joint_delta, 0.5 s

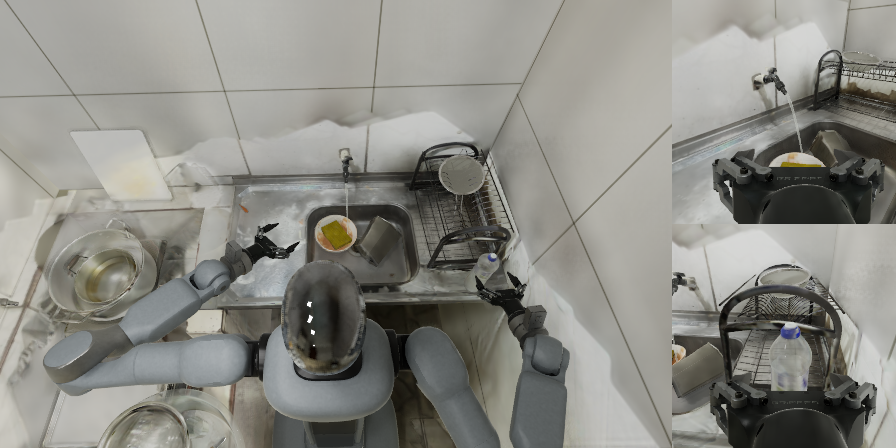R joints 33 -63 -78 126 62 -12 -33, 275 -504 287, 92 8 -38, 8 -100 1, 99. L joints -41 5 100 -133 -73 5 2, 440 128 296, 67 -67 -31, -71 -71 0, 101. Camera -193 -18 1344, 53 -1 -85, -3 -100 -1

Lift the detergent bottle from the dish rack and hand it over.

R534585432480492503576460 L500500500500500500500499
